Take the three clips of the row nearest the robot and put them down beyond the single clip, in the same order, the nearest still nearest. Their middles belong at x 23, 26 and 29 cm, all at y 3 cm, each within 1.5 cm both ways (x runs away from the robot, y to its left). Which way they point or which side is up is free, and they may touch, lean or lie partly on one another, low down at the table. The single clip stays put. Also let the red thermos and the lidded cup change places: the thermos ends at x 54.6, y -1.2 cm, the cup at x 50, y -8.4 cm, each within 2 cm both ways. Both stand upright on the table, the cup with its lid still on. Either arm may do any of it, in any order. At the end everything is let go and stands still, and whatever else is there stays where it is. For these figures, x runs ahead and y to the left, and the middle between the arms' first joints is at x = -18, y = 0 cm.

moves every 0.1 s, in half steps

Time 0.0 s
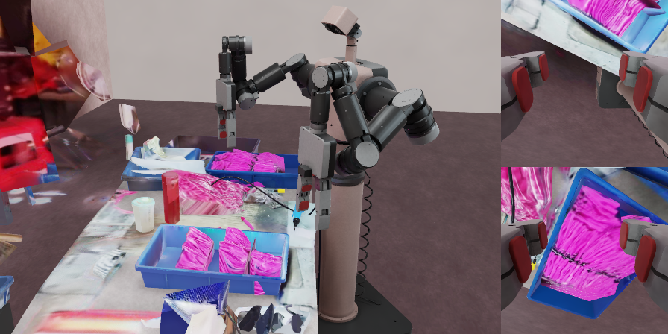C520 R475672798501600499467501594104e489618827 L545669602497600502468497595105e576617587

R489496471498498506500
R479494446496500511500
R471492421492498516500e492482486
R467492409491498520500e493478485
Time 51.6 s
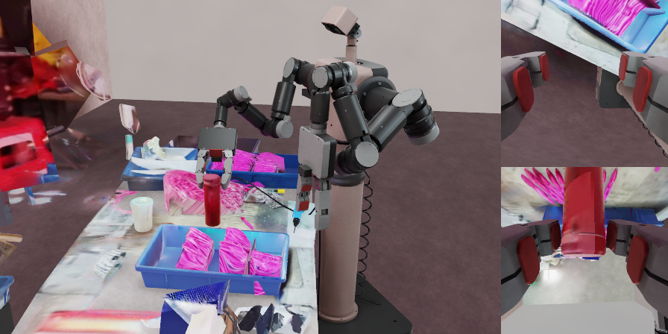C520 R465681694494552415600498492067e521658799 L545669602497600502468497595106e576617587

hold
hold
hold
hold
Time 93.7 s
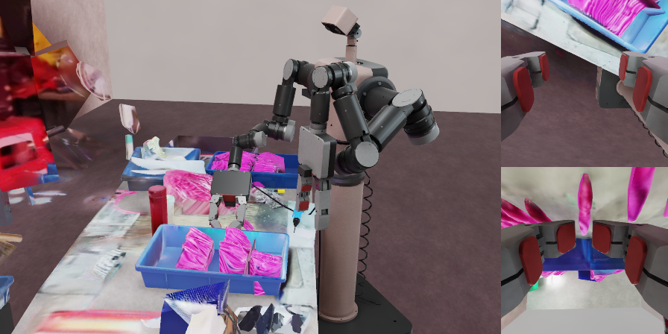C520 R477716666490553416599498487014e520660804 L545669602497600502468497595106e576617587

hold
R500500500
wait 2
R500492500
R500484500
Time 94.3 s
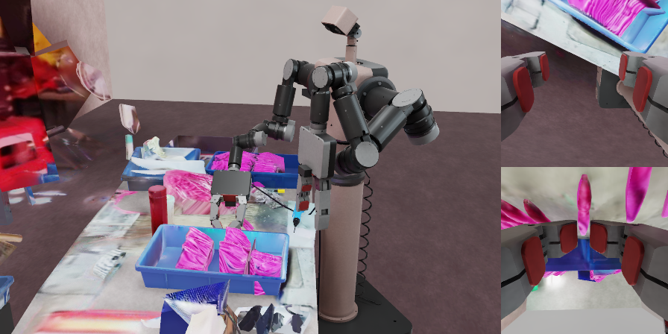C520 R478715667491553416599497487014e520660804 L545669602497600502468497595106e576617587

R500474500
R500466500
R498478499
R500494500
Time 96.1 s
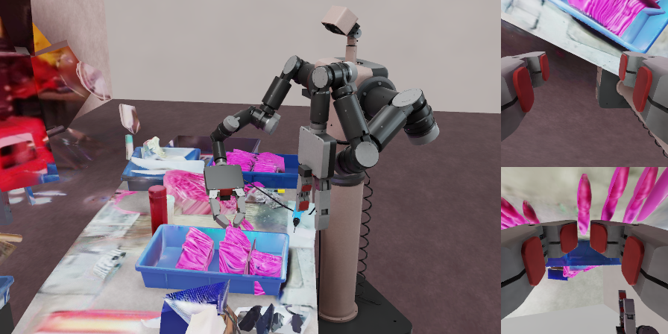C520 R483714675516554417598498518017e504646806 L545669602497600502468497595106e576617587

R500498500500500500510
hold
hold
hold
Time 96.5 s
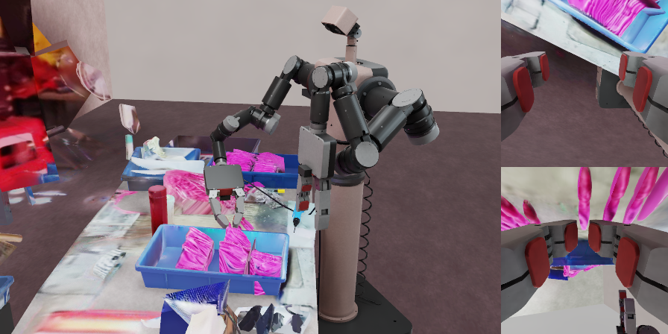C520 R483713675516554417598498518022e504646807 L545669602497600502468497595106e576617587

hold
hold
hold
hold
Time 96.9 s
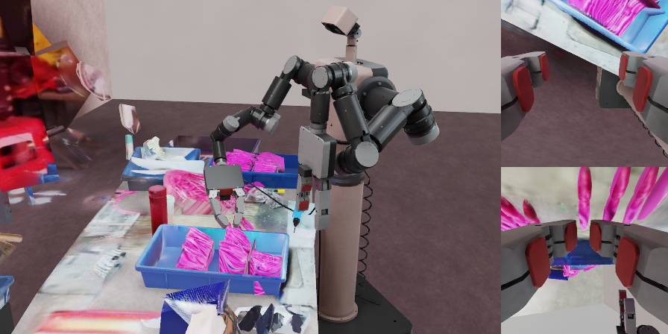C520 R483713675516554417598498518023e504646807 L545669602497600502468497595106e576617587

hold
hold
hold
R499474504
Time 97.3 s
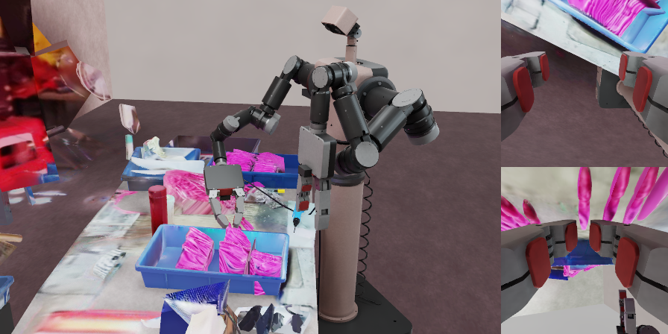C520 R483712675516554417598498518022e503646808 L545669602497600502468497595106e576617587

R498446506
R492440540
R485442569
R481456570500500500540
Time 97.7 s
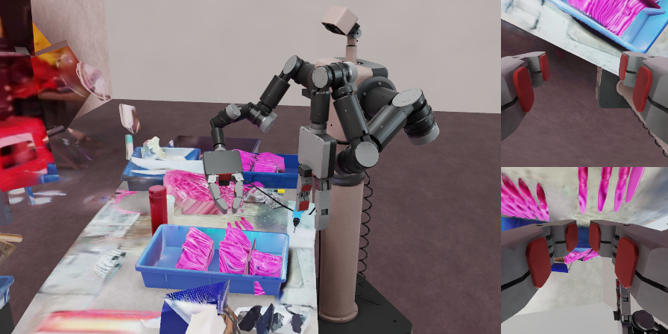C520 R482700684517554417598498518035e501644817 L545669602497600502468497595106e576617587

R485468558500500500540
R493484531500500500540
R497496509500500500540
R500500500500500500527
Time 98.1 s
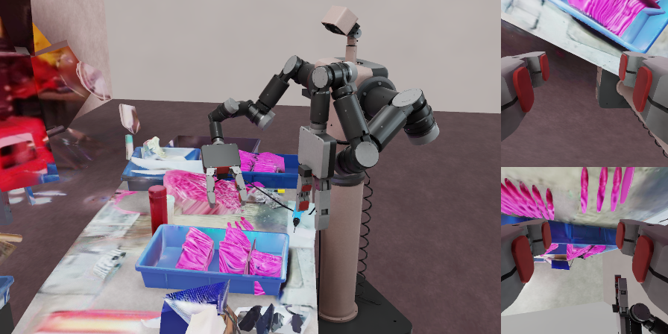C520 R480697690517553417598498518101e500643823 L545669602497600502468497595106e576617587

R500500500500500500508
hold
hold
hold
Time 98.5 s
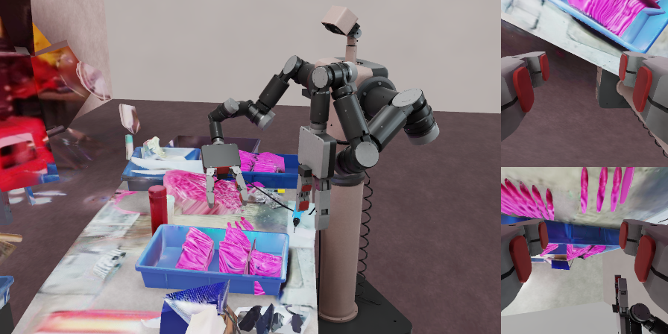C520 R480697690517553417598498518105e500643823 L545669602497600502468497595106e576617587

hold
hold
hold
hold
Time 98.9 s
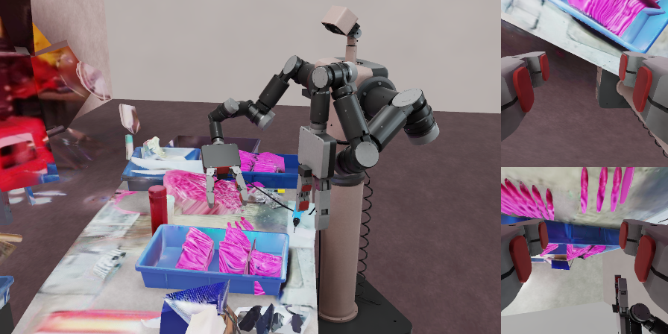C520 R480697690517553417598498518105e500643823 L545669602497600502468497595106e576617587

hold
hold
hold
hold
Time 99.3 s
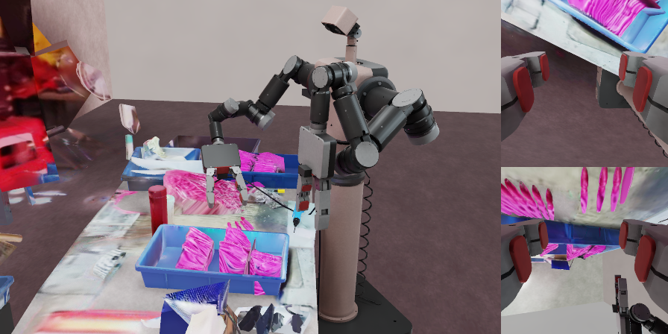C520 R480697690517553417598498518105e500643823 L545669602497600502468497595106e576617587

hold
hold
hold
hold
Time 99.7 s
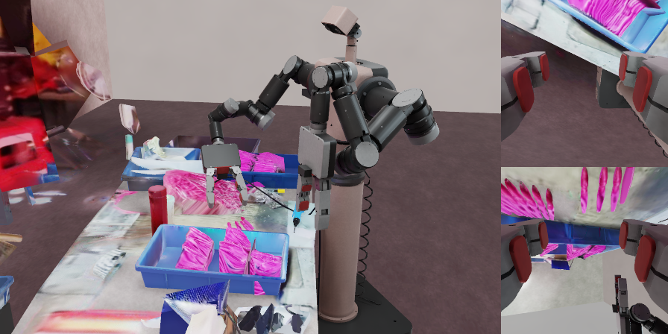C520 R480697690517553417598498518105e500643823 L545669602497600502468497595106e576617587

done
